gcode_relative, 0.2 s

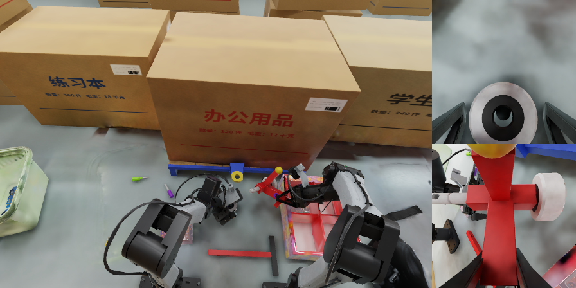R 280 -168 144, 13 77 -62, 52 -59 -62, 28. L 291 11 17, 32 -55 -77, -87 -50 -1, 83. Camera -57 55 863, 62 2 -79, 5 -100 1

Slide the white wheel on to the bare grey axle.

T1 G91 G1 X0.0 Y0.0 Z0.0 A0.0 B0.0 C0.0 S0.0
T2 G91 G1 X1.2 Y0.8 Z-0.1 A0.0 B0.5 C0.0 S41.7
